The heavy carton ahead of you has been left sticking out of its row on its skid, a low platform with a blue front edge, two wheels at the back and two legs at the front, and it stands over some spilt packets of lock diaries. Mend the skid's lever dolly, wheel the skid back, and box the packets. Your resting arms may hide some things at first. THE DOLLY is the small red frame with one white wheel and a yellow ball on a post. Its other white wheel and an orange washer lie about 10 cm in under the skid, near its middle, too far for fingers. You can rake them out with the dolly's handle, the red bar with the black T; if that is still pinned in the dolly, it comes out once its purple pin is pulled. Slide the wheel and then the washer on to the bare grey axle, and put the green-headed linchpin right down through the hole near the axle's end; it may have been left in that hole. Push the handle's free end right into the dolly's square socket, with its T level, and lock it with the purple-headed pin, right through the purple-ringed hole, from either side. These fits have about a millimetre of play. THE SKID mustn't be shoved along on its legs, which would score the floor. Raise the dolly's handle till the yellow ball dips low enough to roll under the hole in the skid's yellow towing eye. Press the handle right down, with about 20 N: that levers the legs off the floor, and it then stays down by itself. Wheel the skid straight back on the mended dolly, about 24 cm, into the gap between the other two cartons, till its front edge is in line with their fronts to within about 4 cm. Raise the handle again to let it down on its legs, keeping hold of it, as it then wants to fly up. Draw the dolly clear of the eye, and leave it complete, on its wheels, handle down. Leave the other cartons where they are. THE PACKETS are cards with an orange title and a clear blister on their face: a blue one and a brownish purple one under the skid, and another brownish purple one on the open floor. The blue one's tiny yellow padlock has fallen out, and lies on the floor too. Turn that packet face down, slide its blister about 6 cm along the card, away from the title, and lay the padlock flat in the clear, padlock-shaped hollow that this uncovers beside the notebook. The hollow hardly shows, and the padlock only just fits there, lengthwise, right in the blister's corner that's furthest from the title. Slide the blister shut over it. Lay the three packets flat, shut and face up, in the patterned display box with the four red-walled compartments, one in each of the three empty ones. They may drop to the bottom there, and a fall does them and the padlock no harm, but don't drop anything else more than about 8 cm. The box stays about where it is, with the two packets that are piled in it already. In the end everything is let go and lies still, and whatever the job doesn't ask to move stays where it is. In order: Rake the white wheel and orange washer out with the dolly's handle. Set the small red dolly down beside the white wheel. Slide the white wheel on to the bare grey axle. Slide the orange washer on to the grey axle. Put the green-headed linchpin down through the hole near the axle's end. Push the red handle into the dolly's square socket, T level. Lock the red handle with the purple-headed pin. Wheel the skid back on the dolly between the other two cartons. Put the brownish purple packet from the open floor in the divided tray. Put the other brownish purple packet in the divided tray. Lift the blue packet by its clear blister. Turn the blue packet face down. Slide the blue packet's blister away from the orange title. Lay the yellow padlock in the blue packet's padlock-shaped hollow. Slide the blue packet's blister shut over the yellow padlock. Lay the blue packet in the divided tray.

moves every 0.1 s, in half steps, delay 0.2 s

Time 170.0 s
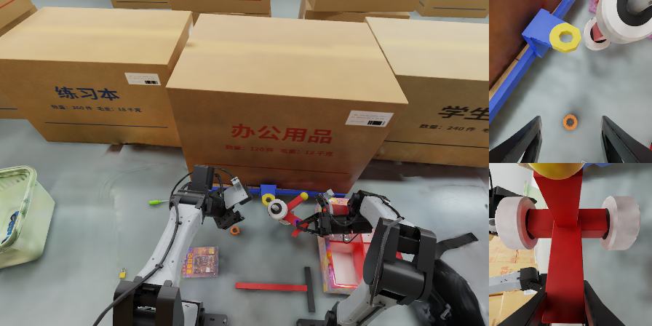C552 R543680328408537512539589524028 L497675338558576530543502410056

L496584498
L498572498
L498558502502500500500
L498556500
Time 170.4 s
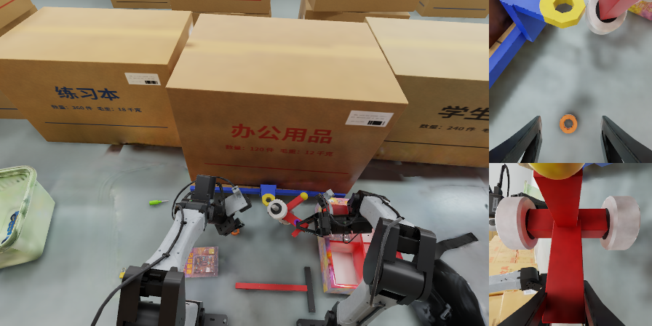C552 R543680328408537512539589524028 L497687338558577528543500410056

L496552496
L496546494
L497540492
L497536492
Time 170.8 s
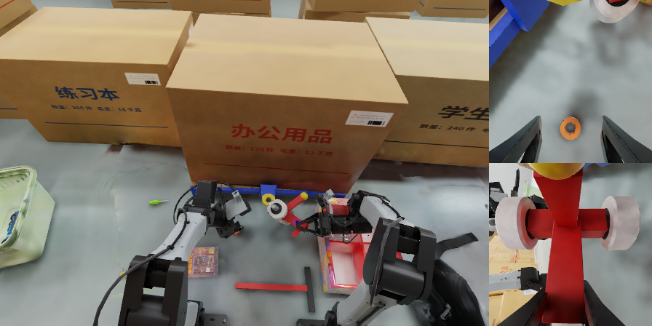C552 R543680328408537512539589524028 L497693338558576529543501410056

L495536490
L495536488
L495538486494500500500
L495534486494500500500
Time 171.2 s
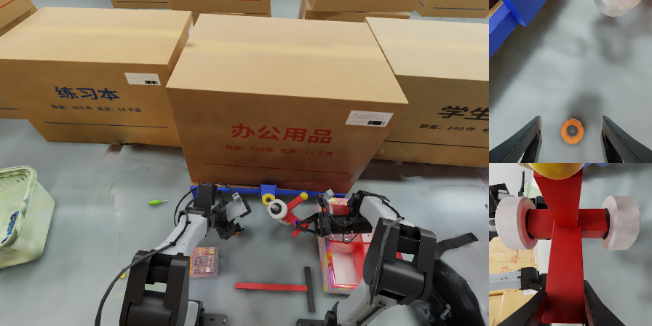C552 R543680328408537512539589524028 L497696339558576530543503410056

L495528486494500500500
L495522486
L495520486494500500500
L495522484494500500500
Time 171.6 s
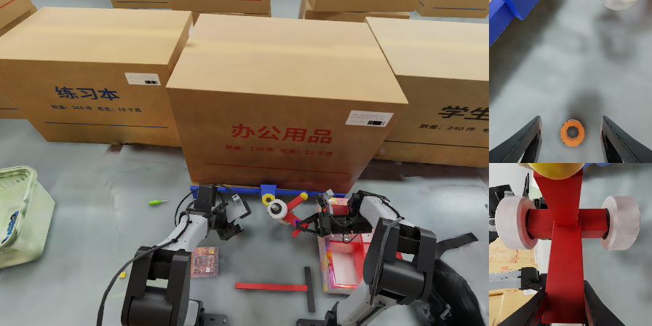C552 R543680328408537512539589524028 L497698339558576530544503410056

L497518484494502500500
L499510490
L502502496
hold
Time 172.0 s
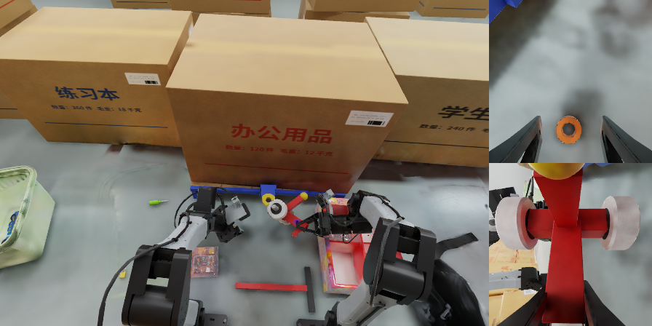C552 R543680328408537512539589524028 L497701338557577528544500410056

hold
L496506504504504500500
L493512508508506499500
L490526507506504500500
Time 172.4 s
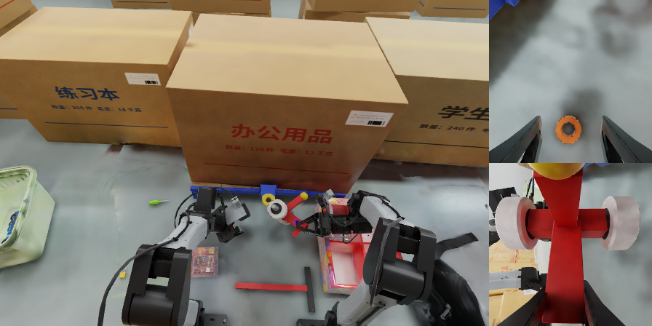C552 R543680328408537512539589524028 L497701338557577528544501410056

L492532505
L494530504502502498500
L498518506
L500512506
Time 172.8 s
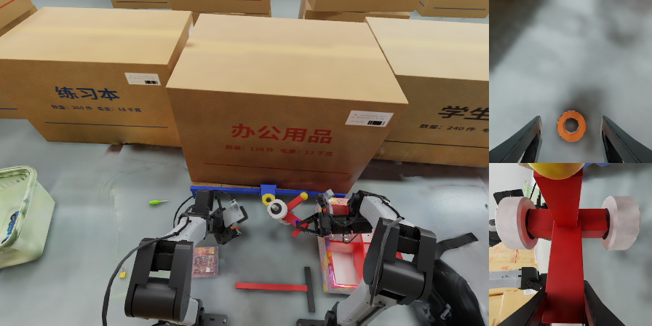C552 R543680328408537512539589524028 L495706338557577528543501410056

L504510504504500498500
L504514500
L504514500
L502514500500500498500
